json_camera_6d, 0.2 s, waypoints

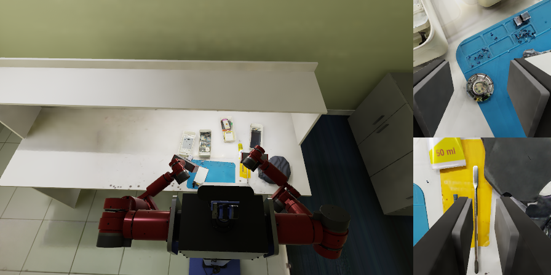R 276 160 1383, 3 35 94, 100 6 -5, 17. L -101 169 1424, 26 13 96, 85 43 -29, 44. Camera 1329, -1 -53 -85
{"right": {"position": [0.276, 0.160, 1.383], "rotation": [0.076, -0.936, 0.343, 0.997, 0.062, -0.051], "gripper": 0.017}, "left": {"position": [-0.101, 0.169, 1.424], "rotation": [0.454, -0.891, 0.000, 0.853, 0.435, -0.288], "gripper": 0.044}}

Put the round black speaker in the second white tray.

{"right": {"position": [0.276, 0.159, 1.383], "rotation": [0.084, -0.936, 0.343, 0.996, 0.072, -0.048], "gripper": 0.015}, "left": {"position": [-0.101, 0.172, 1.428], "rotation": [0.455, -0.890, 0.001, 0.853, 0.436, -0.287], "gripper": 0.044}}
